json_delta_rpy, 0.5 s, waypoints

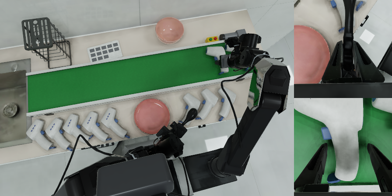R 440 -484 68, 41 -2 -91, -8 -100 -1, 60. L 170 -164 107, 39 -61 -69, -83 -55 2, 15. Camera 148 -30 855, 24 -6 -97, -22 -97 0

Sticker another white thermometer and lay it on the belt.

{"right": {"position": {"x": -97.2, "y": 18.2, "z": 35.2}, "rotation": {"roll": -0.2, "pitch": 0.9, "yaw": -14.7}, "grip": 0.57}, "left": {"position": {"x": 0.2, "y": -0.1, "z": 0.2}, "rotation": {"roll": -0.1, "pitch": 0.0, "yaw": 0.0}, "grip": 0.00}}
